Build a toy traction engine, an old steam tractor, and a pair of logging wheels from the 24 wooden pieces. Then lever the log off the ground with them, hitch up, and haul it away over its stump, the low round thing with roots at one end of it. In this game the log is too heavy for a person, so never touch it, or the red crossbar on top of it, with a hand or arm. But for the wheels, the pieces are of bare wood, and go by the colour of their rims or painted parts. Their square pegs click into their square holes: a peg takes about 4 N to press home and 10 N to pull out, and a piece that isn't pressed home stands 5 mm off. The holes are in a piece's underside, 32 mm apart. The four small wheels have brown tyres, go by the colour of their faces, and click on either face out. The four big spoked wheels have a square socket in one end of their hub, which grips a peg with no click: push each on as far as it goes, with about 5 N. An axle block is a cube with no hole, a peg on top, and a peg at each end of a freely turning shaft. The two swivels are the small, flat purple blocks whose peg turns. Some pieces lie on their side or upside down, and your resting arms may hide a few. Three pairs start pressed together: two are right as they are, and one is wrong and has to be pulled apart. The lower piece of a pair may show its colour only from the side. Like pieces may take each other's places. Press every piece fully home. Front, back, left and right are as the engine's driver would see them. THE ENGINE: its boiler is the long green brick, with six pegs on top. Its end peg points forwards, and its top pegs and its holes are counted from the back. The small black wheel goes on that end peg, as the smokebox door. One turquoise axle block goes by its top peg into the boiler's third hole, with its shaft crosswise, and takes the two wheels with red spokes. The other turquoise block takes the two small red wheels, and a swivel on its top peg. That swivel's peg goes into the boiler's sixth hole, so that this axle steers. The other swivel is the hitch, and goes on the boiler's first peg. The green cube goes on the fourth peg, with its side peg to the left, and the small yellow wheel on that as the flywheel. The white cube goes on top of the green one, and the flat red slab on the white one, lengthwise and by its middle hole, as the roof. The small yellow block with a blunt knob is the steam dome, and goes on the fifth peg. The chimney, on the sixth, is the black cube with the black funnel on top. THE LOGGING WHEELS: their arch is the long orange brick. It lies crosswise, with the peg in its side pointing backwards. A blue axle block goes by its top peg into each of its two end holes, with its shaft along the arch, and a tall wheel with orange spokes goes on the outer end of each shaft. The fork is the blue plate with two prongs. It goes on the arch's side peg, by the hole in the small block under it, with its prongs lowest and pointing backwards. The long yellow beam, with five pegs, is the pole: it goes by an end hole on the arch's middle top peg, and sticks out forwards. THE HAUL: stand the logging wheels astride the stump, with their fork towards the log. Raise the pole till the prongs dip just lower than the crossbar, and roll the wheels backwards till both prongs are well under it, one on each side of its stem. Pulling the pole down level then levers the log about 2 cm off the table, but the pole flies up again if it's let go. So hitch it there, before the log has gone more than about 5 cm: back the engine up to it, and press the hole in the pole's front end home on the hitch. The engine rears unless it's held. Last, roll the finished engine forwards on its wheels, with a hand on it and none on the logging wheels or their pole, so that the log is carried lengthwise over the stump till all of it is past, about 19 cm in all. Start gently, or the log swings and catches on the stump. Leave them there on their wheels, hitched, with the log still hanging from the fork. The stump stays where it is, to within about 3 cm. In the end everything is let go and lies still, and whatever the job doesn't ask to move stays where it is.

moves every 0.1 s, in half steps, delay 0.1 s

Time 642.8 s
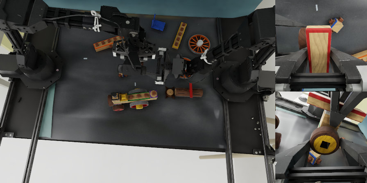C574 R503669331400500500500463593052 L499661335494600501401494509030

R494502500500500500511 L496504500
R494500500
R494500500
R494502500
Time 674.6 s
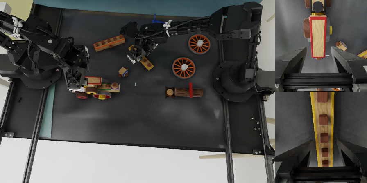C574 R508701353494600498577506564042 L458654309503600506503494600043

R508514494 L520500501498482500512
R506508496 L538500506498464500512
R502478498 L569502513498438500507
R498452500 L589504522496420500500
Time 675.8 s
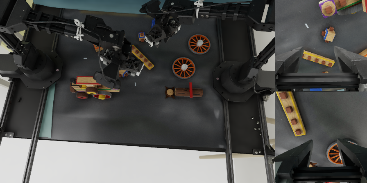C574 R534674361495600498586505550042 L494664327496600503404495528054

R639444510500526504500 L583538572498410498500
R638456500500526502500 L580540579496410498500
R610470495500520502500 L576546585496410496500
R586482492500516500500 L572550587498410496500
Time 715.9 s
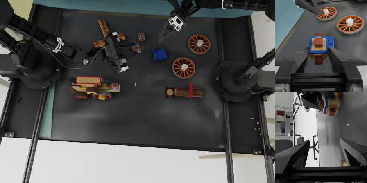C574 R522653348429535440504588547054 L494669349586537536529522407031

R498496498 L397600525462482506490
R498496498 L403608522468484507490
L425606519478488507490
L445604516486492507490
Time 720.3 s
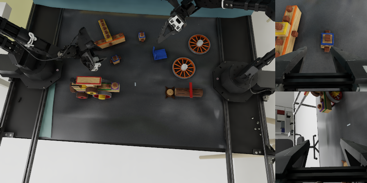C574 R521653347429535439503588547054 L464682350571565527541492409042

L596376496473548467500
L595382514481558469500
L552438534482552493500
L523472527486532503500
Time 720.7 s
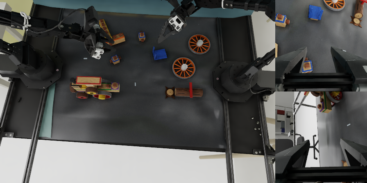C574 R521653347429535439503588547054 L478665351583555494512472405042

L493512528489528523500
L464542540488526547500
L435564569487518569500
L426562597487508579500
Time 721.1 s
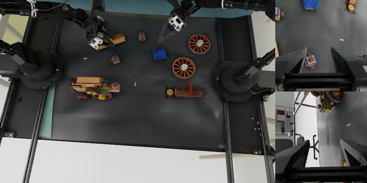C574 R521653347429535439503588547054 L470672358565573478508465407042

L431552609488502583500
L493536612491500574500
L549526612493498566500
L580540581498500548500
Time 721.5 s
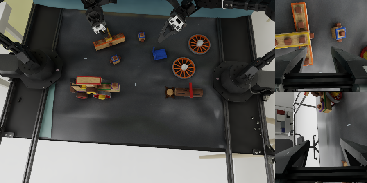C574 R521653347429535439503588547054 L463679377525593473528466410042

L582558550501500534500
L561560513503502516500
L538554496502504504500
L524528493
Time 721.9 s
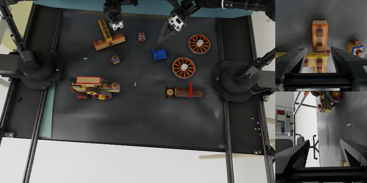C574 R521653347429535439503588547054 L472690382510596473534471411042

L518508497
L512498493
L510494494
L510494494
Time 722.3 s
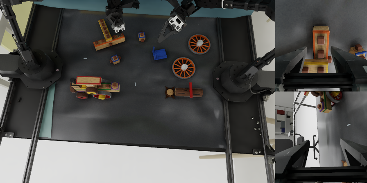C574 R521653347429535439503588547054 L473691383510596474534472411042

L512494491
L510494496
L508496496
L506496500
L504496504
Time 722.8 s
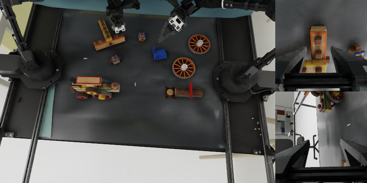C574 R521653347429535439503588547054 L473691382511596473533471410042

L504496502
hold
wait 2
L500526496498500502500
L502550492496500504500
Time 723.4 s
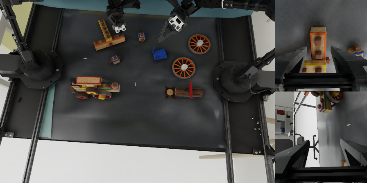C574 R521653347429535439503588547054 L474692382511596473533471410042

L502558490
L499554486
L497544486
L495534488
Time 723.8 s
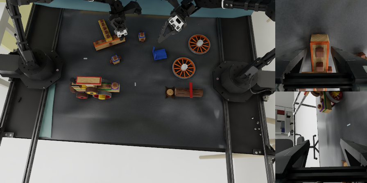C574 R521653347429535439503588547054 L475700381510596472533471410042

L494524490
L494516492
L492510492
L492508494
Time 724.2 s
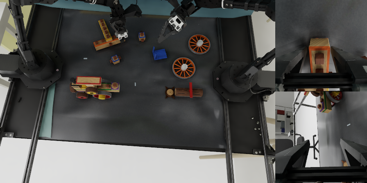C574 R521653347429535439503588547054 L476702380510596472533471410042

L492506494500500502460
L492506494500500502460
L494504498500500502471
L496504496500500502471
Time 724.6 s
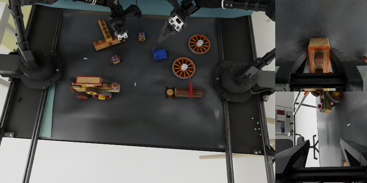C574 R521653347429535439503588547054 L475702380510596473533471410031

L494504496498500502471
L496502496
L496504498
L500496500500500500490
L504490504502500498490
L504464500
L504438492504500500490
L502406458510498504490
L503388430516494505490
L491394394524494509490
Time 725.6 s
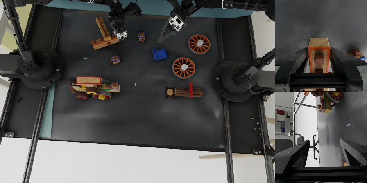C574 R521653348429535439503588547054 L474692374506597477537476410031

L481406379530492509490
L477452393528494505490
L478492413524494499490
L486526453516496497490
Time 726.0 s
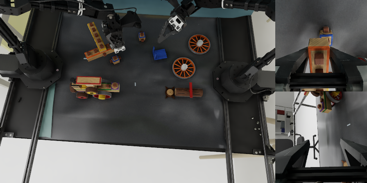C574 R521653348429535439503588547054 L470683353501600492542493410031

L495538476508498496490
L500524496
L502510504
L504502504
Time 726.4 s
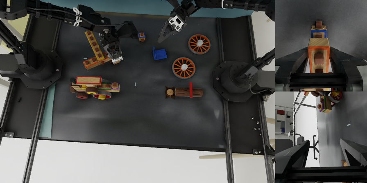C574 R521653348429535439503588547054 L468688349502600495542495409031

L506500504
L506498506
L506498504
L506498504
L506498502
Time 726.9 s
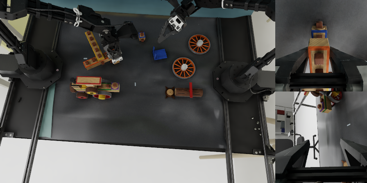C574 R521653348429535439503588547054 L468689350502600495542495410031

L506498504
L504498502
L504498502
L502498502
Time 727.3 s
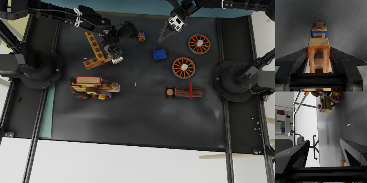C574 R521653348429535439503588547054 L469689350502600495542495410031

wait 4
L498502504
L496508506
L496514504
L494516500
L492520496
L490518496
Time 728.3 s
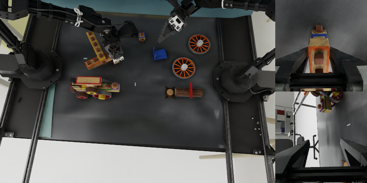C574 R521653348429535439503588547054 L470690350504600496543494410031

L490514496
L490512496
L490510496
L490510496
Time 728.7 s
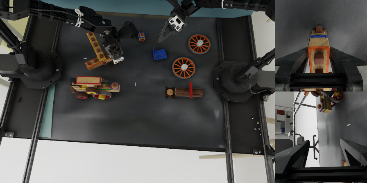C574 R521653348429535439503588547054 L469691350504600496543494410031

L494506496
L496504496
L496504496
L498502498
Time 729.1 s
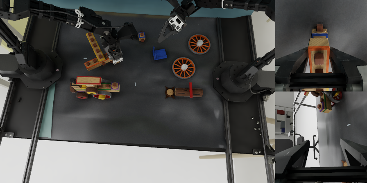C574 R521653348429535439503588547054 L468691350503600495543495410031

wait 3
L500500498
L502502496
L502504498
L502506498
L502504500
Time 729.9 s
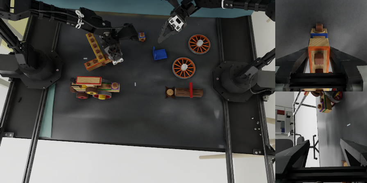C574 R521653348429535439503588547054 L468692350502600495543495410031

L500504500
hold
L498506500
L500506500
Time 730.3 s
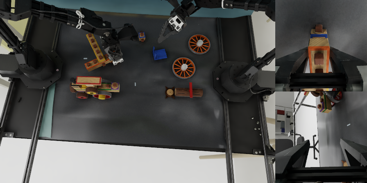C574 R521653348429535439503588547054 L469692350503600495543495410031

L502508500
L500508500
L500508500
L500506500
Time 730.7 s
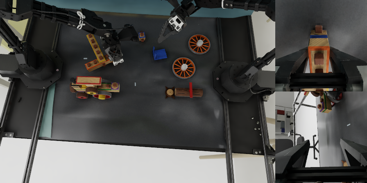C574 R521653348429535439503588547054 L469694350503600495543495410031

hold
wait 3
L500508502
L498516502
L498518504498498500490
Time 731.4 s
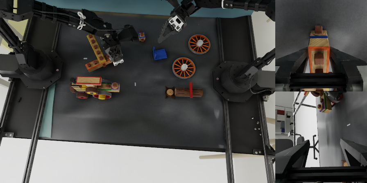C574 R521653348429535439503588547054 L469695350503600495543495410031

L498518502
L498514500
L498514498
L498514498
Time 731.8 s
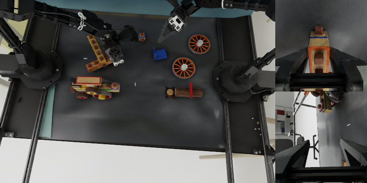C574 R521653347429535439503588547054 L469695350503600495543494410031

L498514498
L498500500
L498488500
L498490500
L500492500
L502490502
L504490502
L502492502
L504490504
L504490502
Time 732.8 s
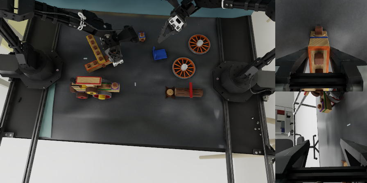C574 R521653347429535439503588547054 L468695349501600494544494410031

L506492502
L506492502
L504494502
L502496502
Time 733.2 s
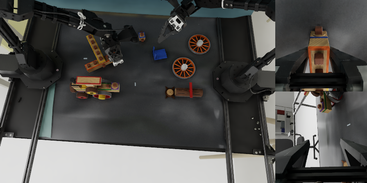C574 R521653347429535439503588547054 L468694349502600495544494410031

hold
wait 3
L492472508496502498490
L483442513492502496490
L446428540477500477490
